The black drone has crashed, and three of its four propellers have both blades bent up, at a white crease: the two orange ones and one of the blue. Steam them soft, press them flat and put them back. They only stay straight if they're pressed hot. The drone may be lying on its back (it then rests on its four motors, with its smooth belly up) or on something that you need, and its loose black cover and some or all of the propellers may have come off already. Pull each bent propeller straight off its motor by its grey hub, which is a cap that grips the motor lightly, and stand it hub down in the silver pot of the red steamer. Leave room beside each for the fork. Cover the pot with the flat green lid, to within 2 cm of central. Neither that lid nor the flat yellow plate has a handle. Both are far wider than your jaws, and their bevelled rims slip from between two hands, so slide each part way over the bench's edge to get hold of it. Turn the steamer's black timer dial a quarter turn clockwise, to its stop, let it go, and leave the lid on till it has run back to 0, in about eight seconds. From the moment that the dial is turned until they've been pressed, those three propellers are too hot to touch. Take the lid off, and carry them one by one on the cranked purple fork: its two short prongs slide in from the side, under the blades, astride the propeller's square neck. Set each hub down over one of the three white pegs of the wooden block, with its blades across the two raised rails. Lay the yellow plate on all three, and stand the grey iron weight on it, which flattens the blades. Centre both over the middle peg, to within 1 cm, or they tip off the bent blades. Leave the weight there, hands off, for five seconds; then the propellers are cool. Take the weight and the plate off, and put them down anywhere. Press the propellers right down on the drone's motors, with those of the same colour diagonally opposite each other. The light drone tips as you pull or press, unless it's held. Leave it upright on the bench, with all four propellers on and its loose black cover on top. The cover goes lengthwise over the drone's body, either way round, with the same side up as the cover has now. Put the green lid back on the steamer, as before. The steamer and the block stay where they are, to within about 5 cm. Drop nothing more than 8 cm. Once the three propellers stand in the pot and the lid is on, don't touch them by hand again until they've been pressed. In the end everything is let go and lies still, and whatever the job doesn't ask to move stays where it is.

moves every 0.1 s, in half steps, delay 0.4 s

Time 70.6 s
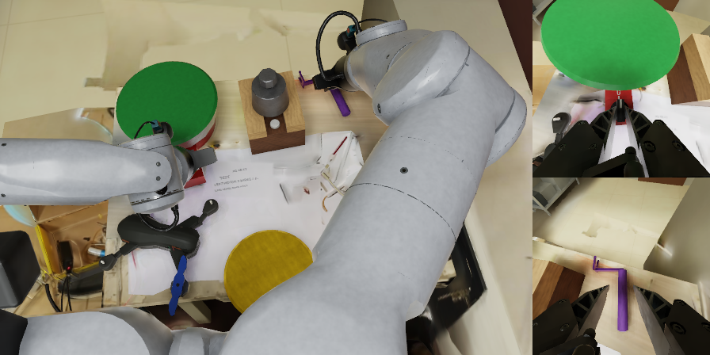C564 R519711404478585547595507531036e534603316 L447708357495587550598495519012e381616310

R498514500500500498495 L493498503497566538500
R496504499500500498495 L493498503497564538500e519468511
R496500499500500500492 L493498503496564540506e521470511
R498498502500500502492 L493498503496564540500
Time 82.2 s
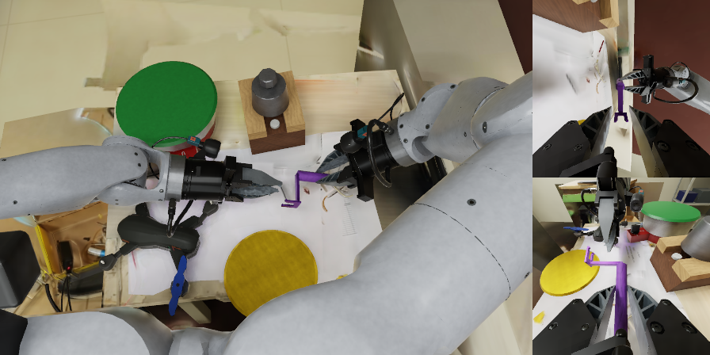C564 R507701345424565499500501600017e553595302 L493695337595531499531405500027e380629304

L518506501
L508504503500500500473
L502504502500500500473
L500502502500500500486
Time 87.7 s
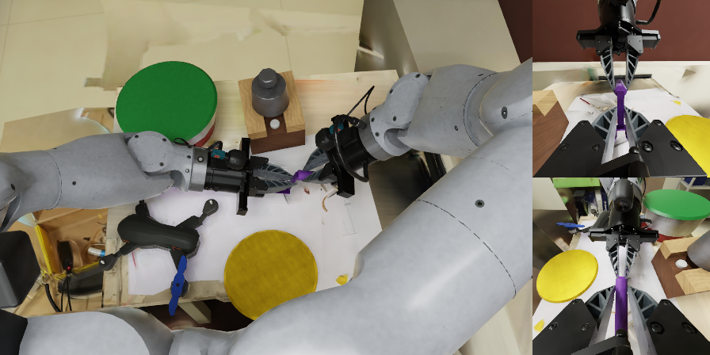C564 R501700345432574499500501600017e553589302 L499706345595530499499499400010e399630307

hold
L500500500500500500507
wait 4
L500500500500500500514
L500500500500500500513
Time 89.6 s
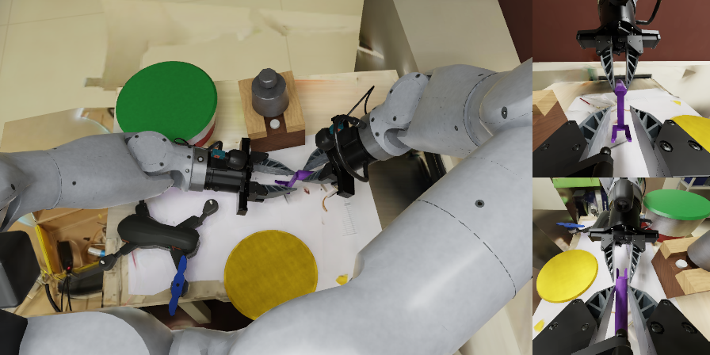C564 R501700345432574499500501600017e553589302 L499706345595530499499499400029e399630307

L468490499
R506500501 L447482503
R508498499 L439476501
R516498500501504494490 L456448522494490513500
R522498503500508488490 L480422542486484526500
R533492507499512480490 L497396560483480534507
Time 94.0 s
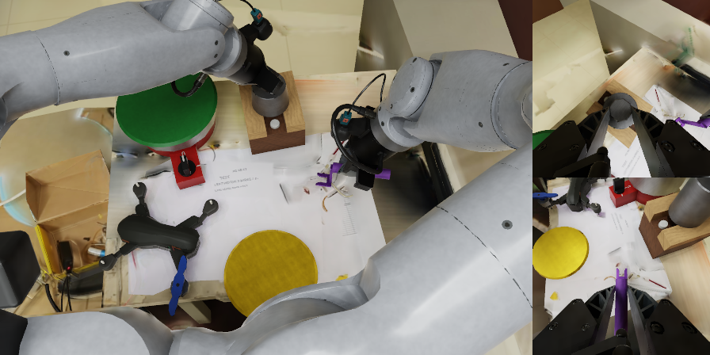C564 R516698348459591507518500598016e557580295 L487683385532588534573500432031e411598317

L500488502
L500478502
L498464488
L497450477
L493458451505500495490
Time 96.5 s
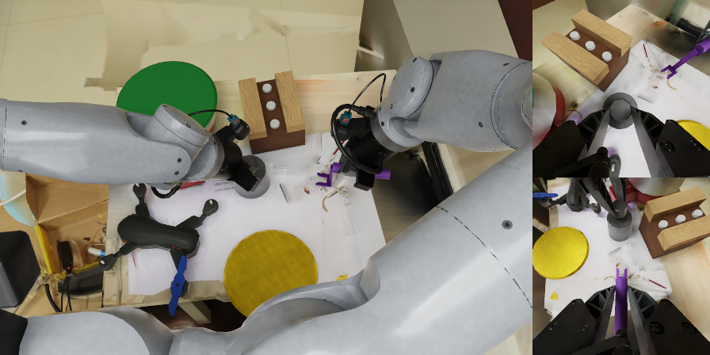C564 R516698348459591507518500598016e557580295 L477703353532589534573500432031e391605315

L504498501500500498505
hold
hold
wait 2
L500500498500500500514
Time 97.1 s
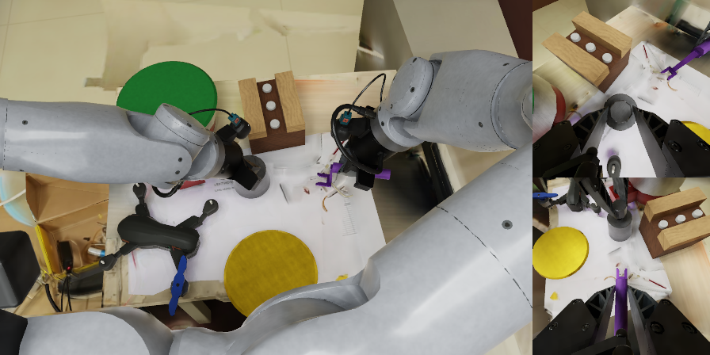C564 R516698348459591507518500598016e557580295 L477703353532588534573500432037e391605315

L500500500500500500514
L500500500500500500509
hold
hold
hold
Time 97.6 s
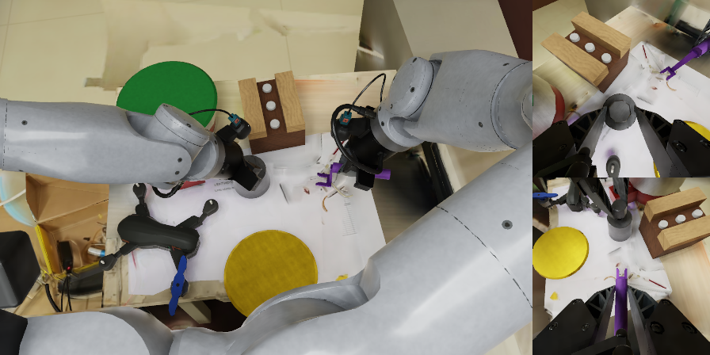C564 R516698348459591507518500598016e557580295 L477703353532588534573500431050e391605315

hold
L500498500
hold
L500478500
L500458500
L480446509502486484500
L458446512504472470500
L428456512504460458494
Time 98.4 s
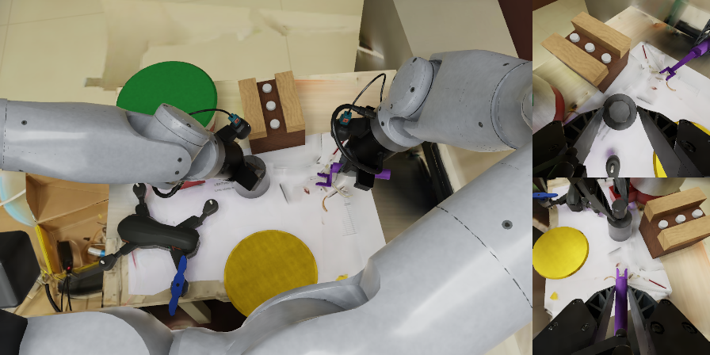C564 R516698348459591507518500598017e557580295 L477702352532589534573500432051e389605315

L422460509503454450494
L414474508500454445493
L418478508498458443500e390546409
L416488508494462441494e405548404
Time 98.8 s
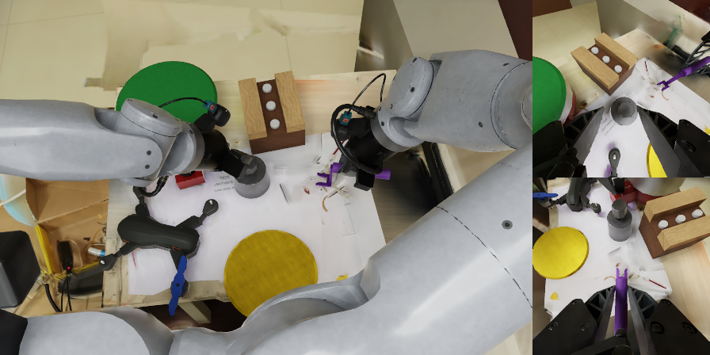C564 R516698348459591507518500598017e557580295 L471691355542580543582486445049e376604310

L416492508493464438500
L414500510493466438494
L415506514493466438500
L411514514491470438494
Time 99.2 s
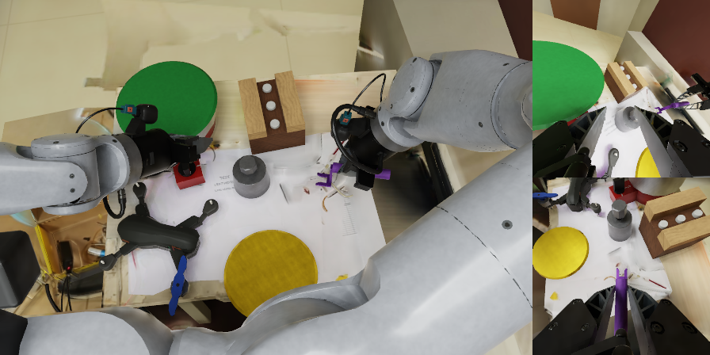C564 R516698348459591507518500598017e557580295 L456685358557558557581450470041e355610295

L411516514491476436495
L407526515489482436494
L409534513489486434500
L424546511492488446495
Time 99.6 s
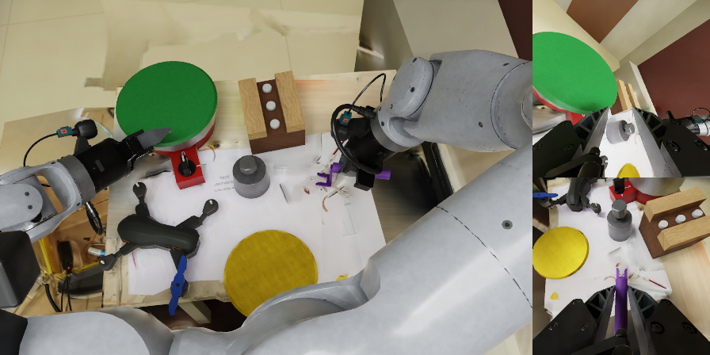C564 R516698348459591507518500598017e557580295 L441683360566532568553416488034e345618281

L442558508492492458500
L471554504495496477500
L492548503497498495500
L504524501
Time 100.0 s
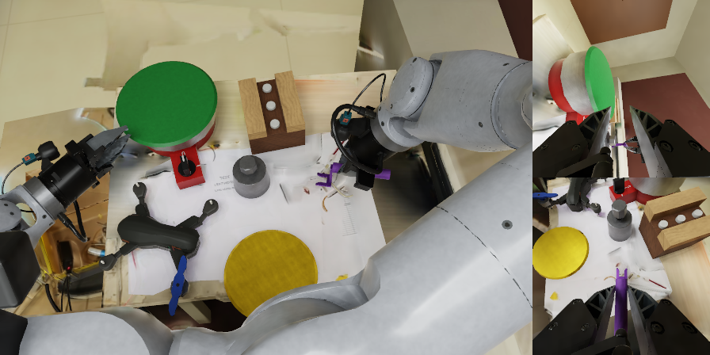C564 R516698348459591507518500598017e557580295 L424687363567505574510401498028e346626275

L502508500
hold
hold
hold
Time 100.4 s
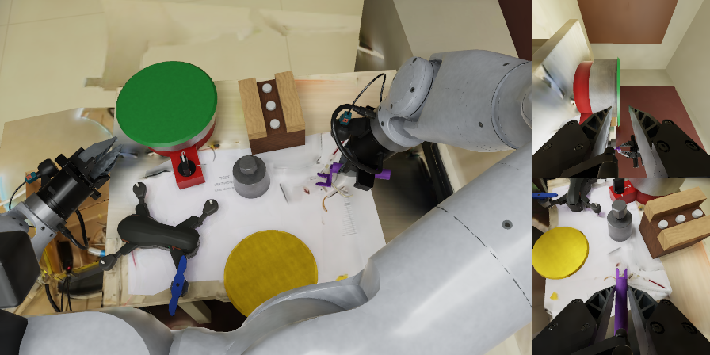C564 R516698348459591507518500598017e557580295 L420695363566500575500400500026e351633275

hold
R491488507 L507502507
R482476514500502500490 L514502514
R457450532500506500490 L519500521
R439432546500508500490 L520496527
R423426558502506500490 L519496525
R421434559502506500490 L515496520
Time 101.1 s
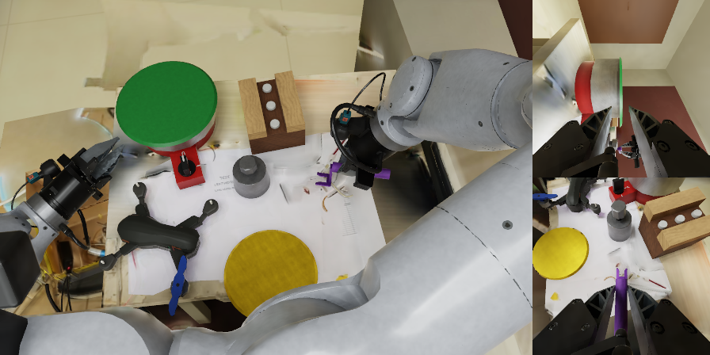C564 R515696348459591507519500598017e556578296 L421696364566501575500400501026e352634276

R417448559502508500490 L506498513502500500474
R419458561502510498490 L501496506502500500474
R414480563500510498490 L499496504500500500487
R410496564500508498490e443518557
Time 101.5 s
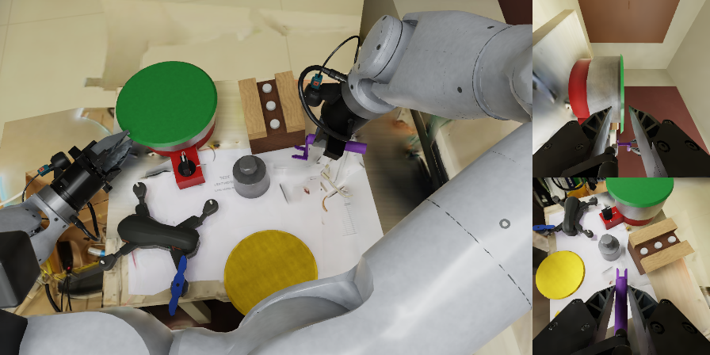C564 R502683358459591510526501597017e552574299 L425696368566501575500400501026e355635278

R431508545500506498490e455524544 L500502500500500500495
R452510527 L498502500500500500495
R478508511
R492504503
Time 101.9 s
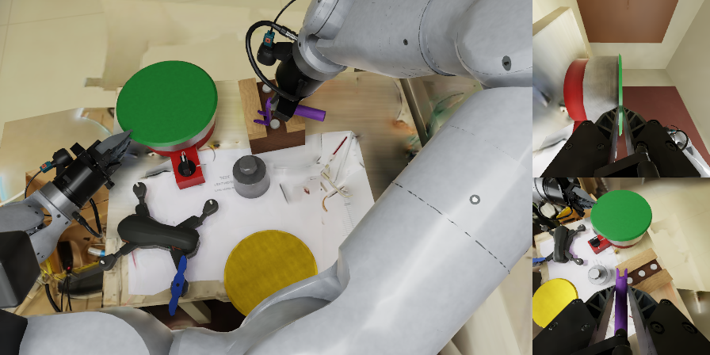C564 R485677372460591515534500594017e543573307 L425695369566500575500400500005e356636279

R498502500
hold
hold
L496488499
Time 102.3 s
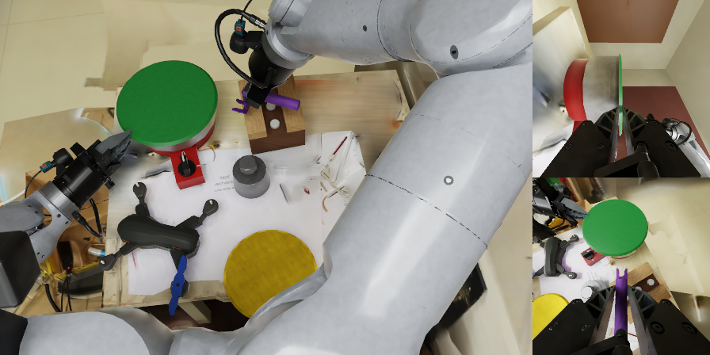C564 R479678375460591515535500594017e538575312 L425695369566500575500400500005e355635279

L494474499
R477502509 L457456488502506500495
R453504518 L426442477502514498495
R417506529 L397442473502514500495
R396508536 L393442471504516499495
R415514526 L393442471504516499495
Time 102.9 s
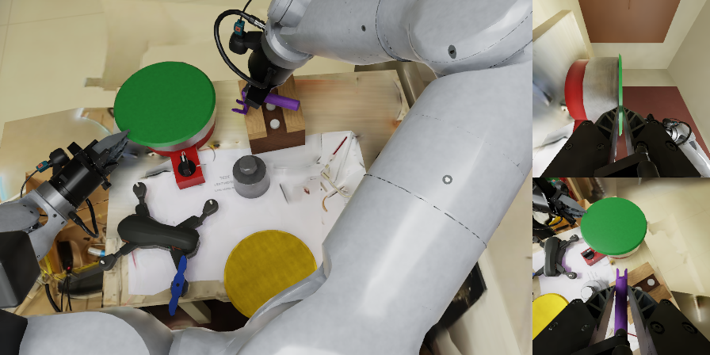C564 R478679376461591515536500593017e536576313 L423692367568501573500400501005e351632277

R445520514 L391446474502516500495
R479516505 L391444472502516500495
R492506501 L387444472502514500495
L414456482504510501495
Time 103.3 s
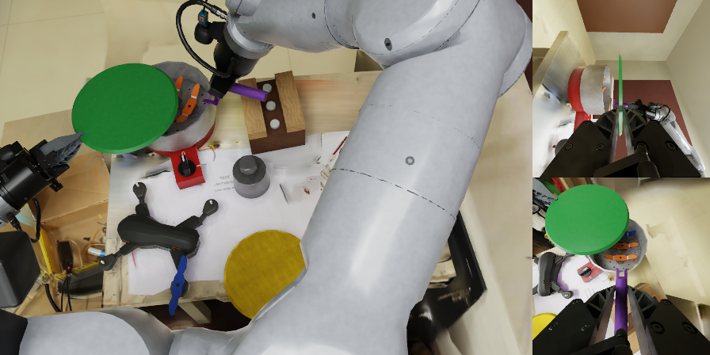C564 R461680382460590515535500594017e527578319 L402682360577500564500400501005e343622272

L441468492504506501495
L478482497
L492488503
L502492502
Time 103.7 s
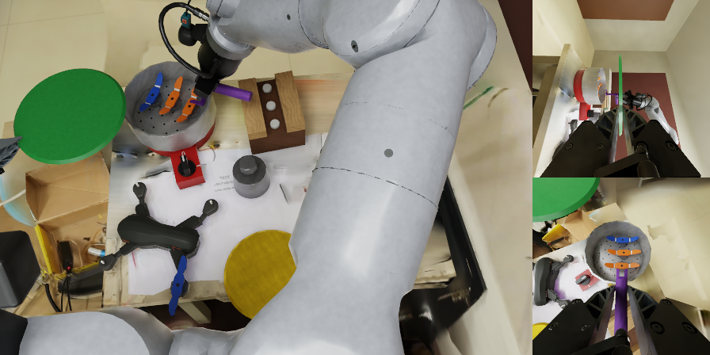C564 R459681383461591515535500594017e523580321 L382673354583501555500400501005e339616268

L502492502
L504492503
L504492503
L504492503
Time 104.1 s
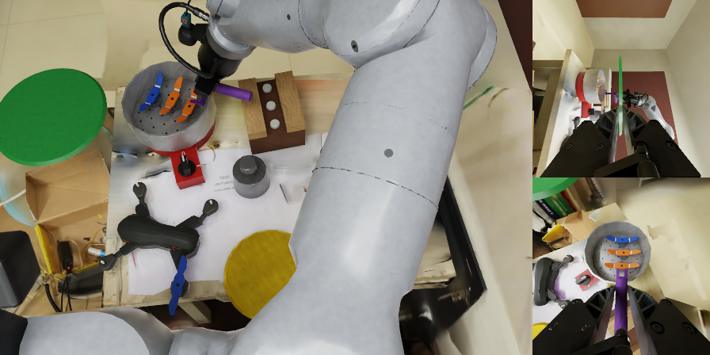C564 R459681383461591515535500594017e523580321 L378672353584501554501400500005e338615268

L502494502
hold
hold
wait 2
R498504500
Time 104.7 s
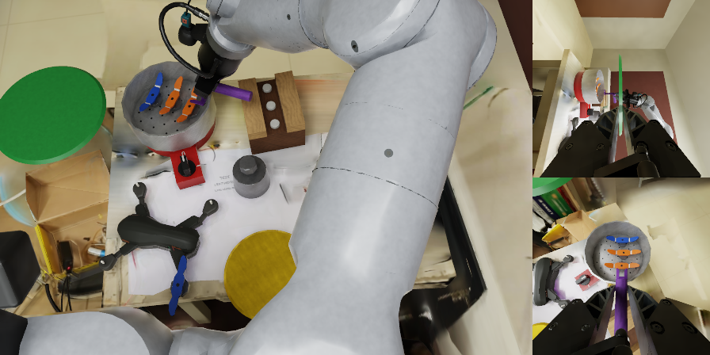C564 R459681383461591515535500594017e522581321 L379671353584500554500400500005e338615268

R496508501
R494528501
R494544501
R497552495
R498550498
R500536498
R500522498
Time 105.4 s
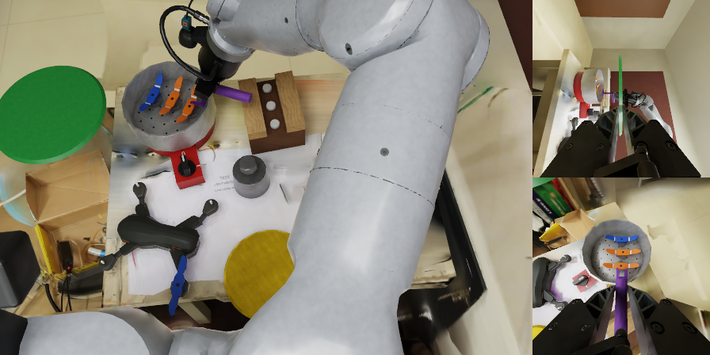C564 R458686384461591515535500594017e521583322 L379671353584500554500400500005e338615268

R498508500
hold
R493500503
R489500505
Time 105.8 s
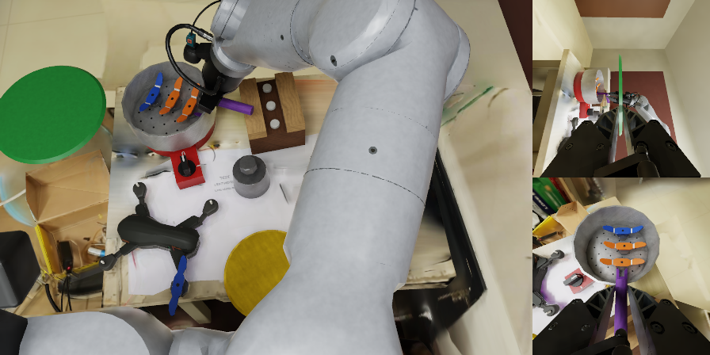C564 R458693383461591515535500594017e520588323 L379671353584500554500400500005e338615268

R487498504
R485498504
R490500503
R494500499
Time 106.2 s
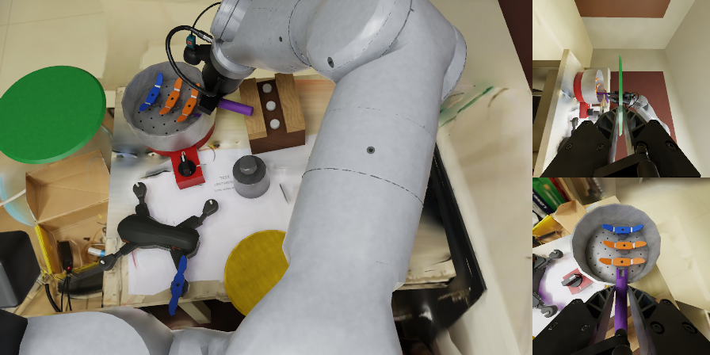C564 R457694384461591515535500594017e519588323 L379671353584500554500400500005e338615268

hold
hold
R494500499
R492500501
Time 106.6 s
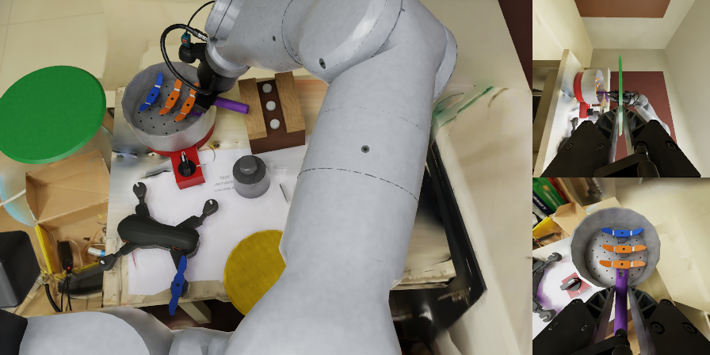C564 R456694384461591515535499594017e517589323 L379671353584500554500400500005e338615268

R487500504
R483500506
R479500505
R479500505
R483500504
R488500502
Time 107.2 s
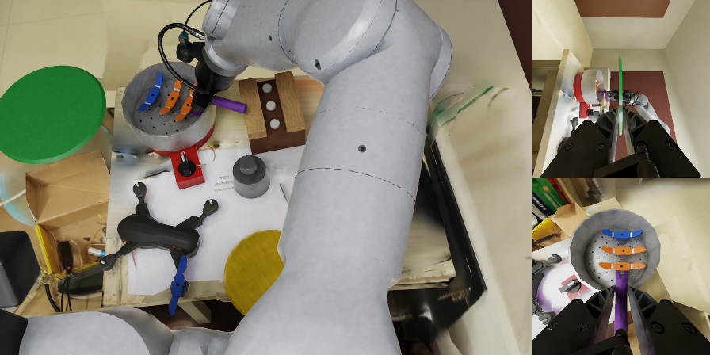C564 R454694385461591515535500594017e516589324 L379671353584500554500400500005e338615268

R494500501
hold
hold
hold
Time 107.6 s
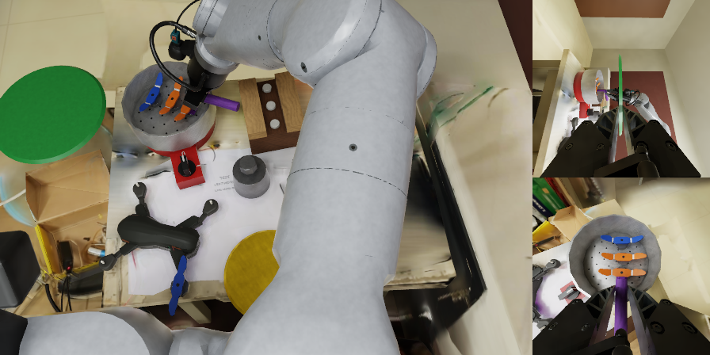C564 R451694386461591515535499594017e514590324 L379671353584500554500400500005e338615268

R498496500
R498494500
R498484500
R498472500
R501444504
R503422505
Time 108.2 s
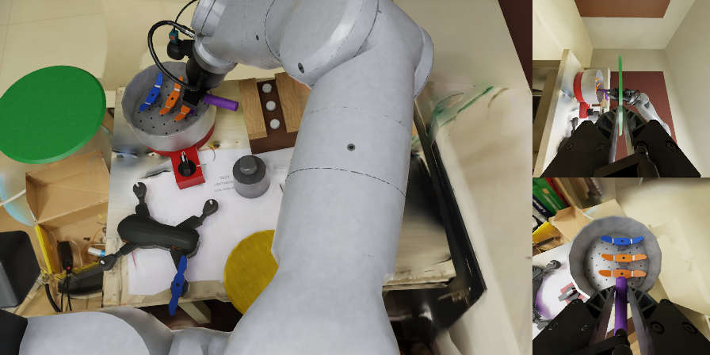C564 R451694386461591515535500594017e513590324 L379671353584500554500400500005e338615268

R513420510502512502490
R525434510502522502490
R547456509502536500490
R559468510502546500490
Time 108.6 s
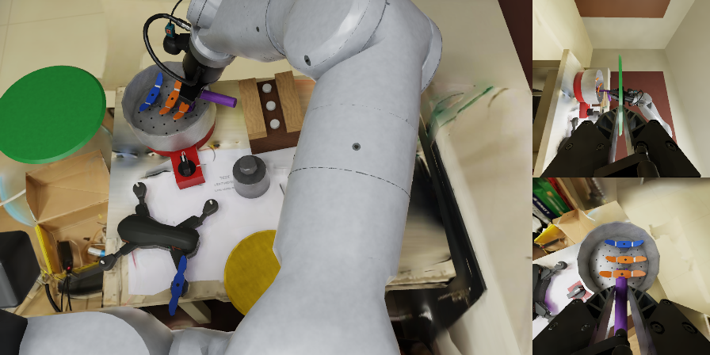C564 R451685385461591514535500594017e516585323 L379671353584500554500400500005e338615268

R564482507500548500490
R562488507500548502490
R560494507500550502490e554514477
R562498507500550500490e549518479
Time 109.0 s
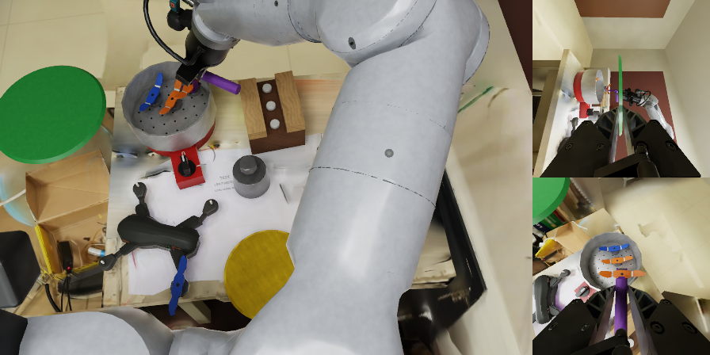C564 R459676387466591524557500582017e524579320 L379671353584500554500400500005e338615268

R560508503500550502490
R562514503500548502490
R560518503500548500490
R556520504500548500490
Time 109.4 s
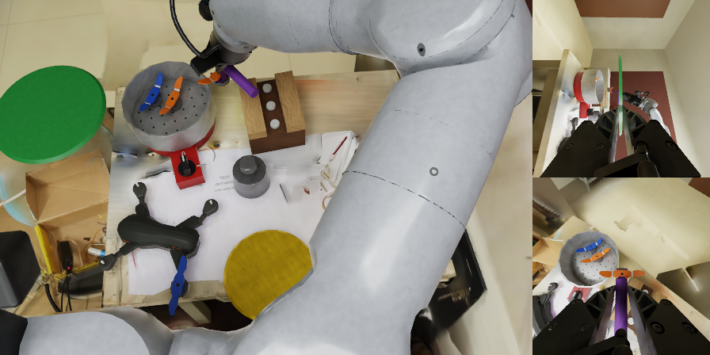C564 R471675389476591534582500557017e533580316 L379671353584500554500400500005e338615268

R536522501500530500490
R524524501500514500490
R512514500
R510506499
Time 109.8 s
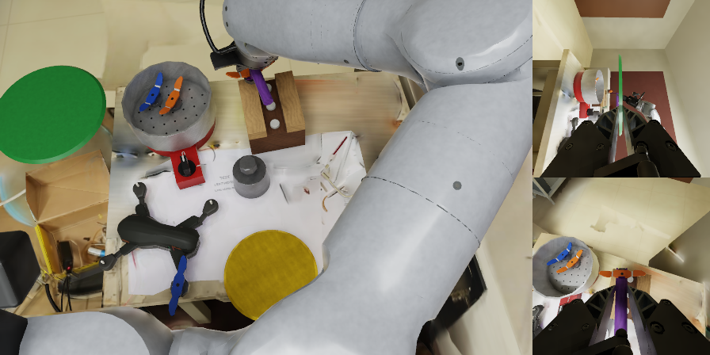C564 R483678390489591541597500525017e538583314 L379671353584500554500400500005e338615268

R504500501
hold
hold
hold
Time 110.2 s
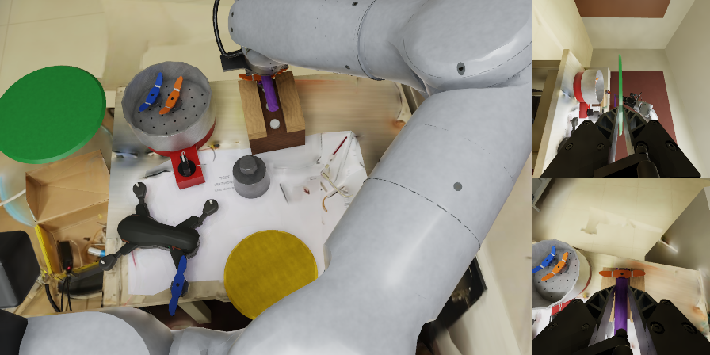C564 R485681390492591541598500519017e539585314 L379671353584500554500400500005e338615268

hold
R504506501
R504510499
R502516498
R500516500
R500512500
R498504500
hold
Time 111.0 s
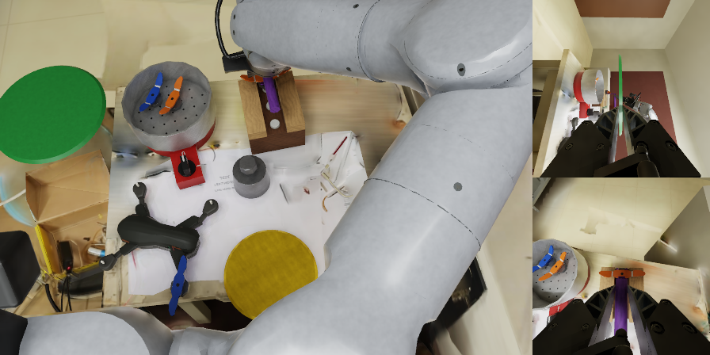C564 R486683390492591541598500519017e539585314 L379671353584500554500400500005e338615268

hold
hold
R498504502
R496508499
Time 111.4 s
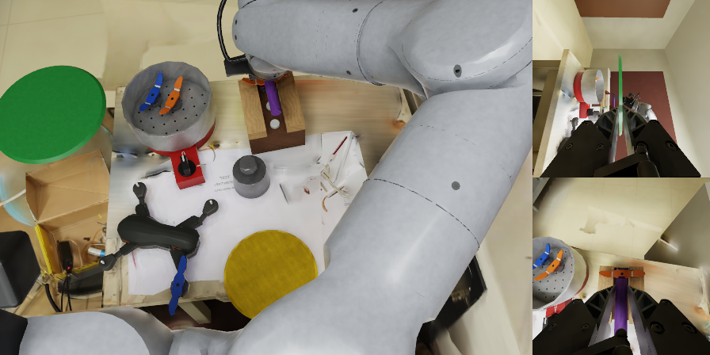C564 R486684390492591541598500519017e538586314 L379671353584500554500400500005e338615268

R498512500
R500516500
R500514500
R500512498
R498506500
hold
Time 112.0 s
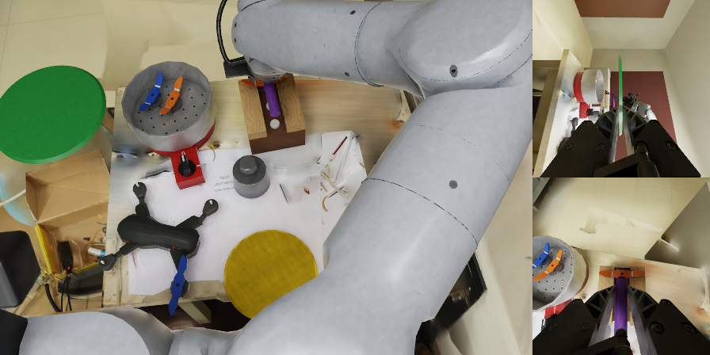C564 R486686390492591541598500519017e538587314 L379671353584500554500400500005e338615268

hold
hold
hold
R501500496
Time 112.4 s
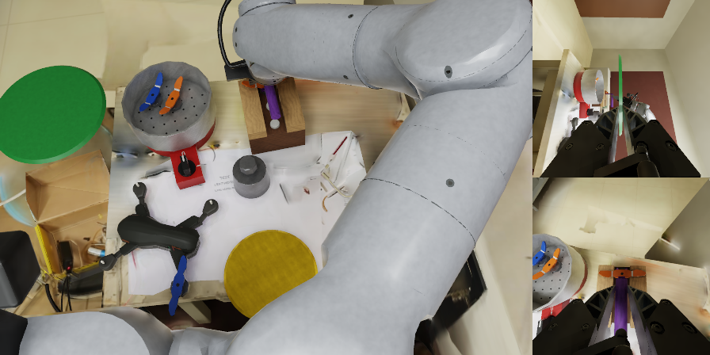C564 R486687390492591541598500519017e538588315 L379671353584500554500400500005e338615268

R501500492
R505500482
R507498479
R508498475
R508498475
R506496485
R505494495
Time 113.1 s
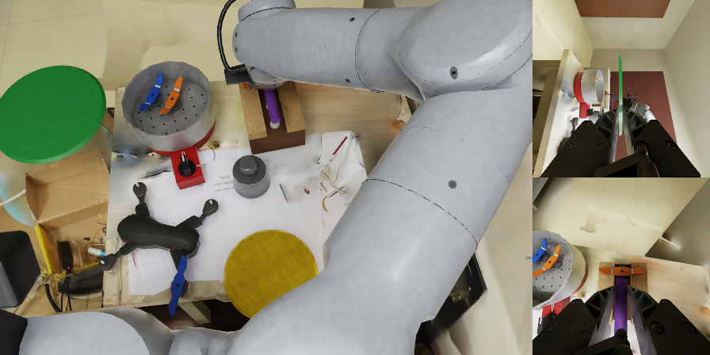C564 R486688387492591541598500519017e539587314 L379671353584500554500400500005e338615268

R504468501
R502442500
R468438510502476500490
R437450513502450500490
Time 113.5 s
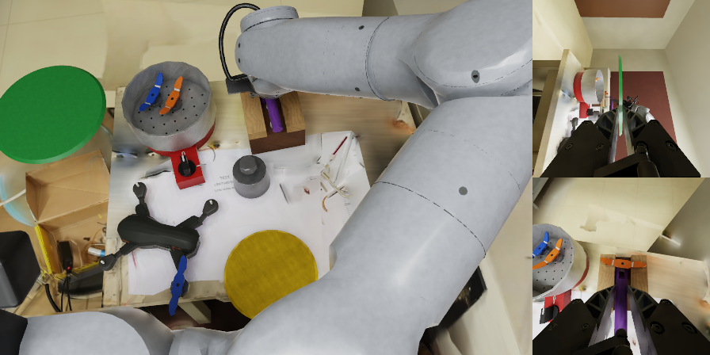C564 R487688383492591541598500519017e541586312 L379671353584500554500400500005e338615268

R415474514502436500490
R407488517502432500490
R403506512500428500490
R406518511500428500490e428520540
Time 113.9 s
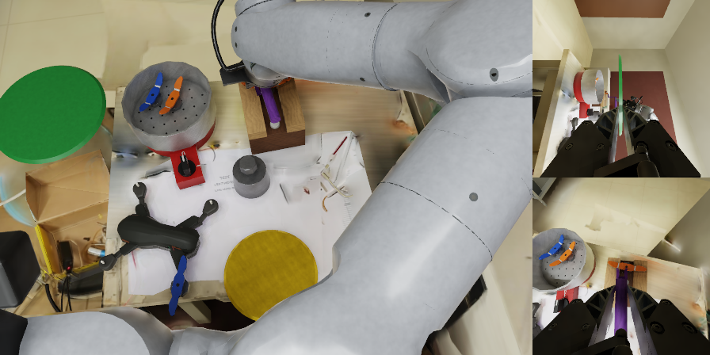C564 R481679383485591538593500536017e540583312 L379671353584500554500400500005e338615268

R412534510498428498490e415528542
R412542510500430498490
R442544508500460498490
R469544504500486498490
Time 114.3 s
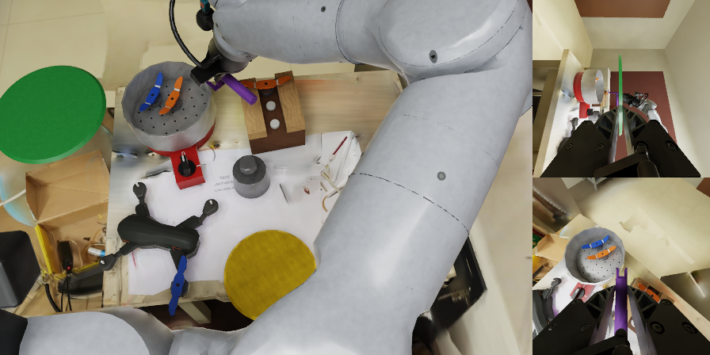C564 R462678386466590527562500578017e530584318 L379671353584500554500400500005e338615268

R490528501
R496512497
hold
hold
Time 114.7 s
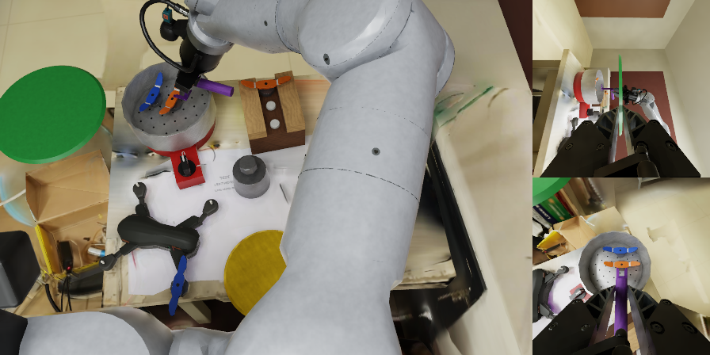C564 R450686388460590515535500594017e517589323 L379671353584500554500400500005e338615268

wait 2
R502504500
R504508501
R504522501
R502534498
R501532496
R500520498
